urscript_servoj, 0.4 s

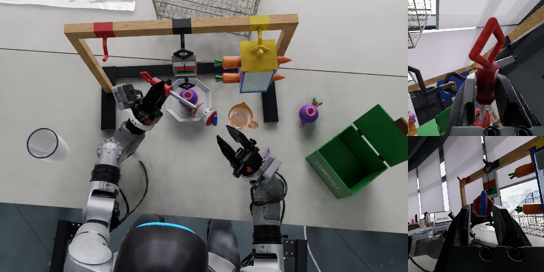R joints -12 -12 3 2 44 -19 56, 284 -67 170, 52 65 56, 83 -54 -13, 24. L joints -39 14 4 38 -94 40 -49, 380 70 169, 63 -50 59, -46 37 81, 18. Camera 86 -43 927, 24 2 -97, 10 -100 0
servoj([-0.2050, -0.2064, 0.0495, 0.0415, 0.7680, -0.3263, 0.9726]) # right
rq_move(180) # right
servoj([-0.6876, 0.2470, 0.0629, 0.6549, -1.6383, 0.6898, -0.8603]) # left
rq_move(198) # left

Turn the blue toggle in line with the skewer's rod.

servoj([-0.2050, -0.2054, 0.0496, 0.0415, 0.7680, -0.3269, 0.9737]) # right
rq_move(177) # right
servoj([-0.7143, 0.2266, 0.0688, 0.7162, -1.6654, 0.7239, -0.8827]) # left
rq_move(253) # left
